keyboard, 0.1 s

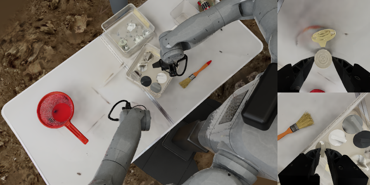R 141 1020 368, 9 100 2, -97 9 -23, 18. L -68 1039 116, -21 97 11, -2 11 -99, 50. Camera 1060, 0 97 23, 100 0 0

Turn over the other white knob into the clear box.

R> r5 x1 L> r5 x12
